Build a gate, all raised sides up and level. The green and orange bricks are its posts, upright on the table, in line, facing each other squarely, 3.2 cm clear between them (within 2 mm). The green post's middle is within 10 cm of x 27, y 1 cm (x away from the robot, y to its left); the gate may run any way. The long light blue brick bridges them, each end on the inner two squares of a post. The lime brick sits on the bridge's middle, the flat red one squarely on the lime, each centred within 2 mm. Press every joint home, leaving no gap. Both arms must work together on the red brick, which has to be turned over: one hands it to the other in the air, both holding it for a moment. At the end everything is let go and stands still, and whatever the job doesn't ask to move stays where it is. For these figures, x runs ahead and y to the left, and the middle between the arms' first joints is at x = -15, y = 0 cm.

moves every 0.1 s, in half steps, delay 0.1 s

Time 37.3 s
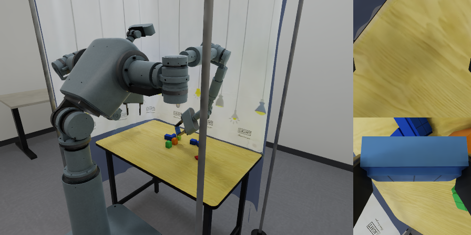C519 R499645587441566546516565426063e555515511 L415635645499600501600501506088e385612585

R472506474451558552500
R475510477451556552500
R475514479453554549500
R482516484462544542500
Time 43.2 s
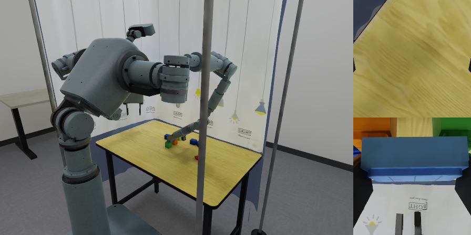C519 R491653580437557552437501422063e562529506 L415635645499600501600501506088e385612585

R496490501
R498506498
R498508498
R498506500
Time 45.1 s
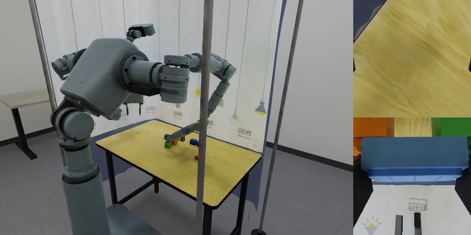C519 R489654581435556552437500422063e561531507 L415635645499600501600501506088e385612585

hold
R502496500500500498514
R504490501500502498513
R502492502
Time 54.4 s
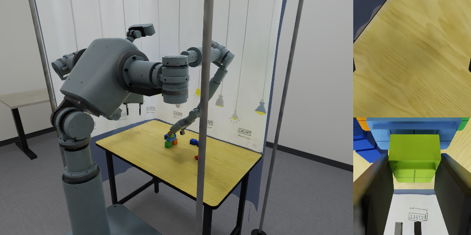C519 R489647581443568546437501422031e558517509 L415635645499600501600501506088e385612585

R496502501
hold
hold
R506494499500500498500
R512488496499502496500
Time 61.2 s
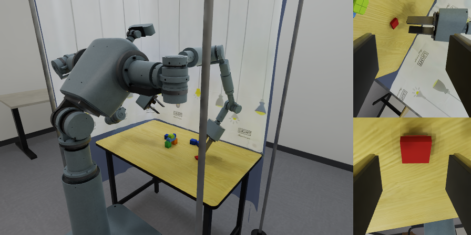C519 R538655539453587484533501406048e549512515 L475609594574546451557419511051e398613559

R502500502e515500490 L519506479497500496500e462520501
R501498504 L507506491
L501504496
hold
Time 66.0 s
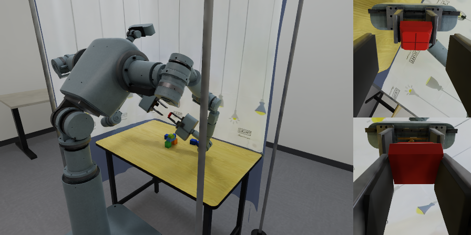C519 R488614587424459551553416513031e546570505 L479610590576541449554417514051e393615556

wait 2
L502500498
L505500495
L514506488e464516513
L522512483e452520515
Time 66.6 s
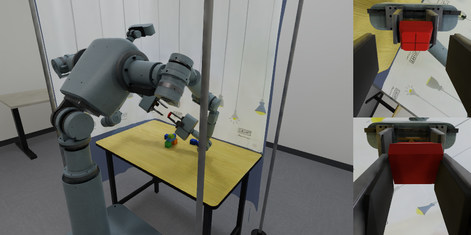C519 R488614587424459551553416513031e546570506 L481610590576541449554417514051e393616556

L518518481
L522512483
L520508483e468512515
L516508486e453516527
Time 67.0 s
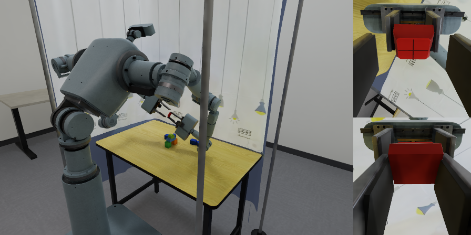C519 R488614587424459551553416513031e546570506 L485611586576541450553417513051e387618558

L505512489
L505508493
L504500497502500498473e462508530
L500496500502500498473e450510544
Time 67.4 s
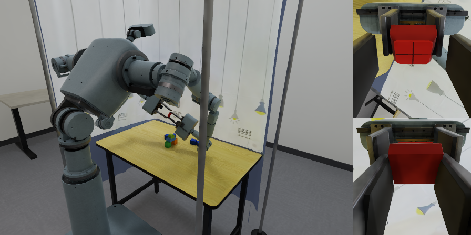C519 R488614587424459551554416512031e546570506 L488612585577540450553416513036e381620562

L494504499500502502489
L498502498500500502495
L500500500500500500495e471502526
L500500500500500500495e467502535
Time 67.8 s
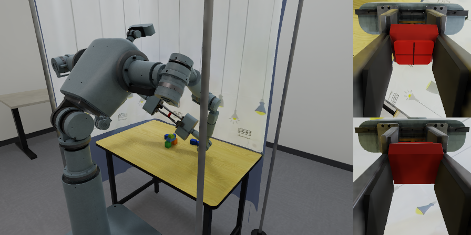C519 R488614587424459551553416513031e546570506 L487613585576541450553416513030e376621566

L498502500500500500505
hold
hold
hold
hold
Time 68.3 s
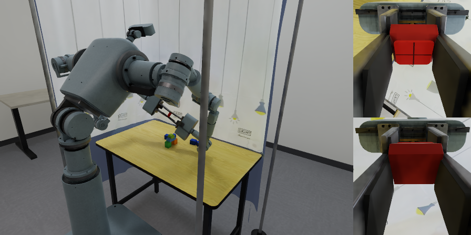C519 R488614587424459551553416513031e546570506 L487613585576541450553416513030e373621569

hold
hold
hold
hold
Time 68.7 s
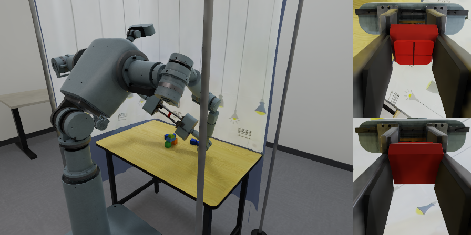C519 R488614587424459551553416513031e546570506 L487613585576541450553416513030e372621570

hold
R502500500500500500514
R500500500500500500514
R500500500500500500505
hold
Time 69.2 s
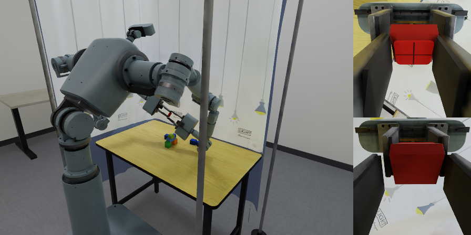C519 R488614587424459551553416513045e546570506 L487613585576541450553416513030e372621570

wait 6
R509506493 L489494510
R518510487 L476486518
R542500482 L478498515492490525500
R560490481 L485514508481480549500e515488536
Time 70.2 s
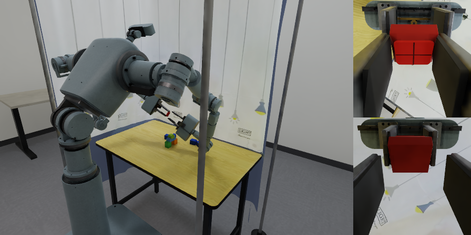C519 R492615585424459551553416513045e549569505 L483614587574546450561423519030e372621572

R574460495 L503544493475466564500e532488526
R576432507500502502500 L516574482471454579500
R571420514 L526586470475448578500
R563422515 L534588471480444574500
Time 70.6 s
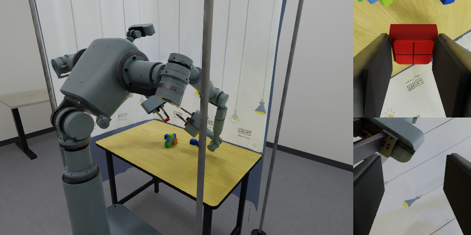C519 R505605585425459551554417512045e555562504 L484625585559570459578463550030e379619574

R550432513 L528582472486450559500e548486493
R540444512 L525574476492458546500e527488506
R525462508 L510556488498478527500
R515478504 L504532497499492508500
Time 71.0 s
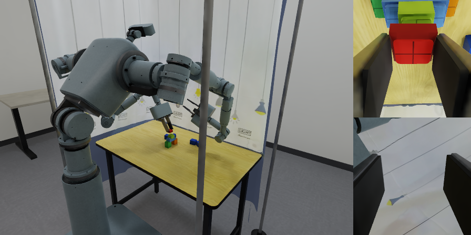C519 R515593587425459551554417512045e560552504 L489642580539587469564499577030e389616572

R508490503 L502514498e488502518
Le489500520
L496502503
hold
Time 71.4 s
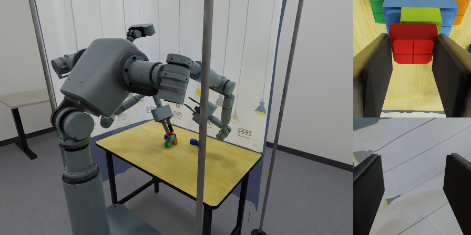C519 R516591588425459551554417512045e561550504 L489644579538587469562500578030e388616574

hold
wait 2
L506496501502502500500
L512492502
L508498503e494494529
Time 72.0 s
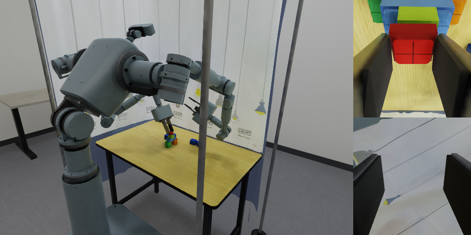C519 R517591588425459551554417512045e561550504 L490644580538588470562500578030e388616575

L502504502e484498533
L497508505
L500506502
hold
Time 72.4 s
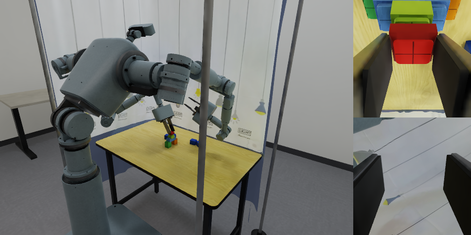C519 R517591588425459551554417512045e561550504 L491644580538587470563499578030e388615578

Le494500511
Le494500511
hold
hold
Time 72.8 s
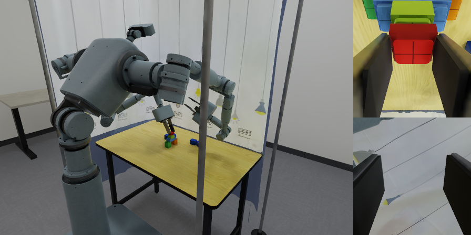C519 R517591588425459551554417512045e561550504 L491644580538587470563499578030e387615579

hold
L496504499
L494510499
L496508499
hold
Le495498511
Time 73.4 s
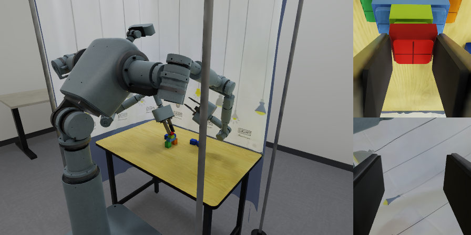C519 R517591588425459551554417512045e561550504 L491645580538588470562499578030e387615580

Le495498511
hold
hold
hold
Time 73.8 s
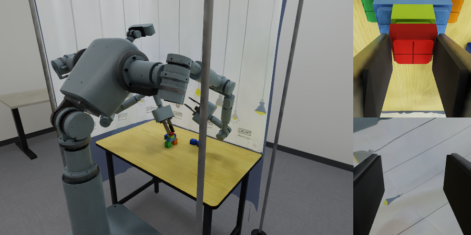C519 R517591588425459551554417512045e561550504 L491645580538587470563499578030e386615580

L500510502
L500518502
L498512502
hold
hold
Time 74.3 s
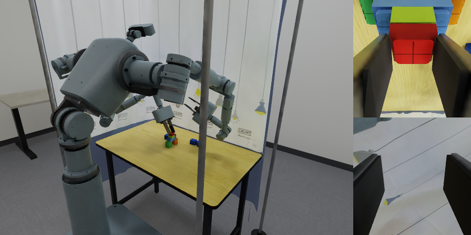C519 R517591588425459551554417512045e561550504 L492646580539587470562499578030e386615580

hold
L502494500500502500514
L504486499500500498513
L504488499
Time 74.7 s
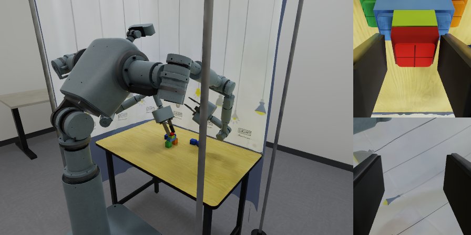C519 R517591588425459551554417512045e561550504 L491647580538587470563499578041e385615580

L502496500
hold
hold
L500490498
L500482498
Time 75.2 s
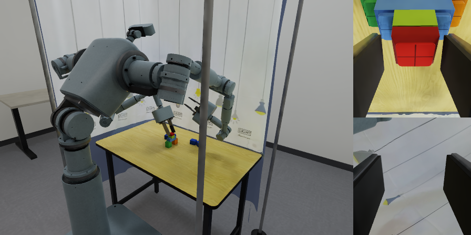C519 R517591588425459551554417512045e561550504 L491646580538587470563499578043e386615581

L502480500
L502480500
L513490494500500500460
L525500490502500500460e516490512
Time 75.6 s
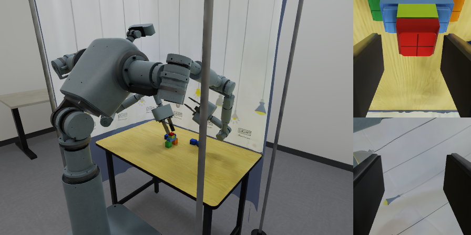C519 R517591588425459551554417512045e561550504 L491643580538587470563499578035e387614581

L515502494502500500475e506492515
L500502500
hold
hold
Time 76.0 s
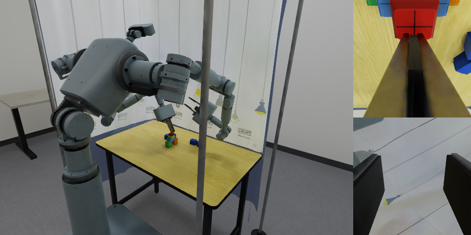C519 R517591588425459551554417512045e561550504 L494643578539587470563498578000e388613582

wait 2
L498506498498502502500
L497512496
L500512498
L500510500
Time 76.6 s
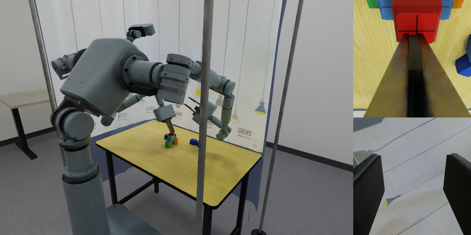C519 R517591588425459551554417512045e561550504 L494644578538587470563499578000e388613582

L500510500
L500508500
L498504500e493500507
Le493500509
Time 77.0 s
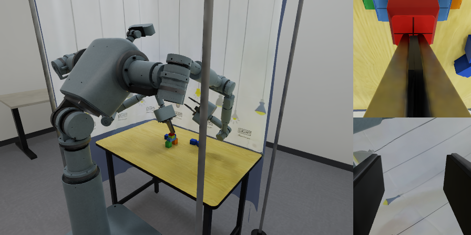C519 R517591588425459551554417512045e561550504 L494644578539587470563499577000e388613583

hold
hold
hold
L495488507
L492474513500498498500
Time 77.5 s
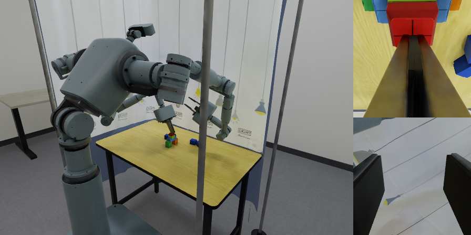C519 R517591588425459551554417512045e561550504 L494645579538587470563499577000e387613584

L475460526500498498540
L459454536500500500540
L451466541502500500540
L447480540500500500535
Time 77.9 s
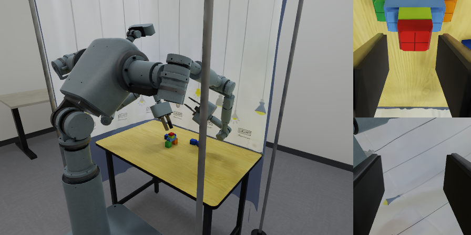C519 R517591588425459551554417512045e561550504 L487638584538588470563500578043e385613587

L464490527500500500520e485506496
L481492519e498506486
L495494505
hold
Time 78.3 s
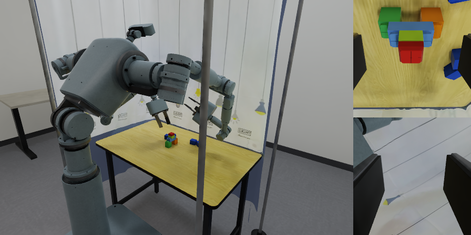C519 R517591588425459551554417512045e561550504 L480635590538588471563499578071e382613588

hold
hold
L507504493500500500460
L516506486500500500460
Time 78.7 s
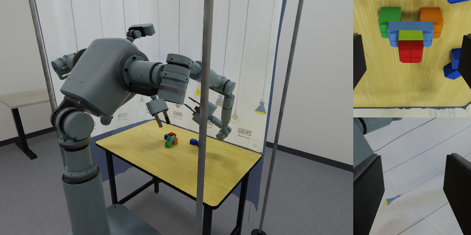C519 R517591588425459551554417512045e561550504 L480635590538588471563499578063e382613587

L529508474500500500460
L540510466500500500465
L545514461500500500477
L545518461
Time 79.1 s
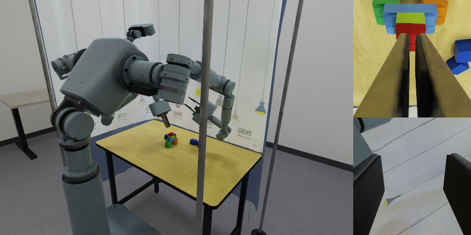C519 R517591588425459551554417512045e561550504 L488637583539588471563498578000e386613584

L536522469
L525524476
L512518488
L503514495
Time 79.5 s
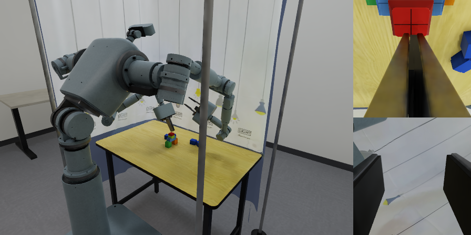C519 R517591588425459551554417512045e561550504 L494641579539588471563498578000e389613582

L502506500
Le497498510
Le497498510
hold
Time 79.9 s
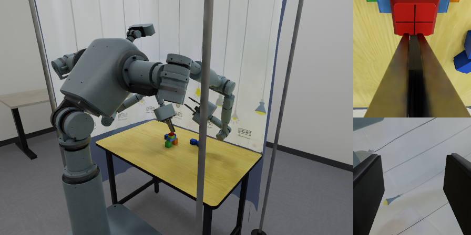C519 R517591588425459551554417512045e561550504 L494642577539587470563499578000e389614581

hold
hold
L499502506
L498502514
L497502510
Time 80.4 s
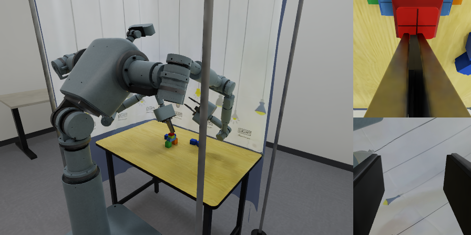C519 R517591588425459551554417512045e561550504 L494643578538587470563499578000e388614582

hold
hold
hold
L498514498
L497528496
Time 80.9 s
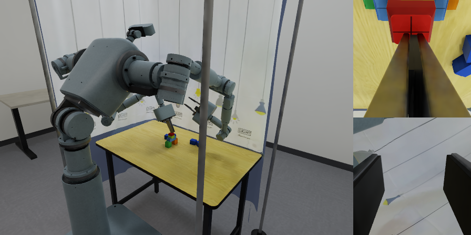C519 R517591588425459551554417512045e561550504 L494643579539587470563499578000e388613582

L498520498
L498504498
hold
hold
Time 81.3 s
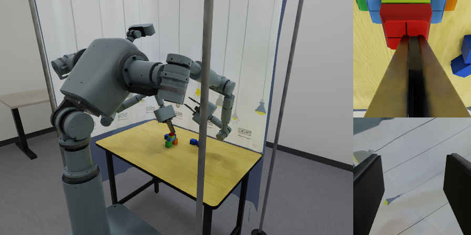C519 R517591588425459551554417512045e561550504 L495645579540587471563498578000e387614582

L498484502
L499468504
L479458521500500498540
L457452539500500500540
L445468542500500500540
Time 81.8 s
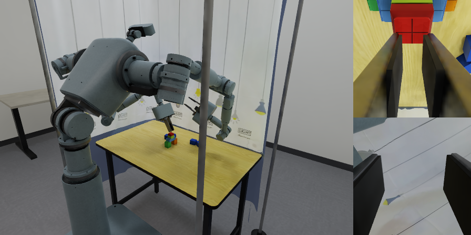C519 R517591588425459551554417512045e561550504 L490640581538587470563500577024e386613584

L445480540500500500535
L460490530500500500520
L481492519500500500505e493504495
L491496509e501504490
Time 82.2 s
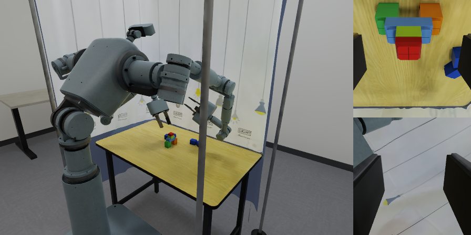C519 R517591588425459551554417512045e561550504 L480636589537588470563499578070e382613588

hold
hold
hold
L496522501
L492544503
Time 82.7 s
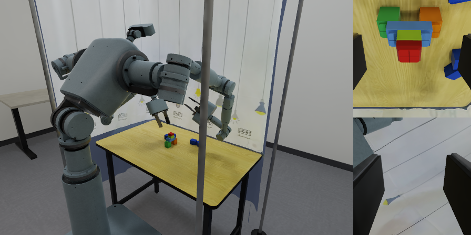C519 R517591588425459551554417512045e561550504 L480636590538588470563499577070e381614587

L486572502
L482594503
L484574498e471520466
L490546497e488512471
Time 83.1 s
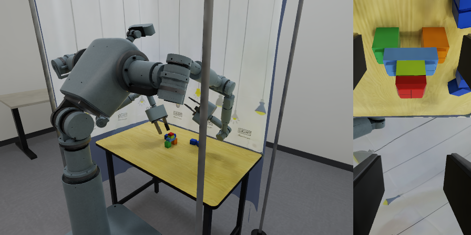C519 R517591588425459551554417512045e561550504 L478650591538588470563499577070e375617584

L497520496
L498506498
hold
hold
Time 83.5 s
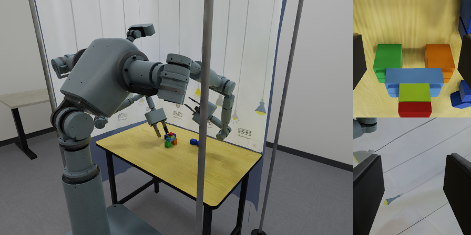C519 R517591588425459551554417512045e561550504 L477654590538588470563499578070e374618581

L506484497502500500480
L510466497502500498480
L528450484500500498493
L544440469
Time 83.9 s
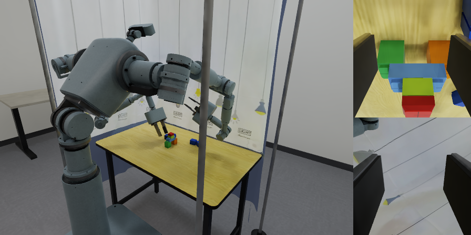C519 R517591588425459551554417512045e561550504 L478650588537588470563500578052e377618580

L555454460
L557476458
L540492468
L521504481
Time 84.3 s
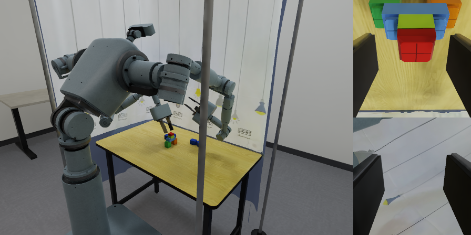C519 R517591588425459551554417512045e561550504 L488643581538587470563499577052e385616579

L509506493
L504502497e498496512
Le496498515
hold
